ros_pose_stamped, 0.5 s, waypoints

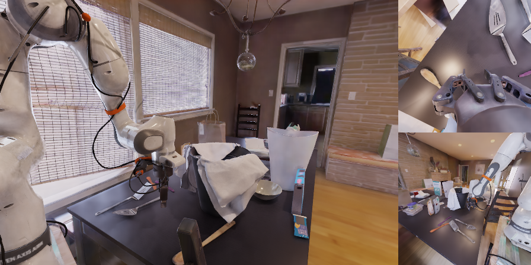R 417 -5 98, -2 1 -100, 55 84 0, 57. Camera 14 -598 537, 70 69 -21, 70 -71 2
pose: {position: {x: 0.4169, y: -0.0048, z: 0.0975}, orientation: {x: -0.287, y: -0.958, z: -0.001, w: 0.013}}
gripper: {position: 0.0575}

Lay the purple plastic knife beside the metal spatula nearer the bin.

pose: {position: {x: 0.4723, y: 0.1089, z: 0.1175}, orientation: {x: -0.483, y: -0.875, z: 0.008, w: -0.011}}
gripper: {position: 0.0512}
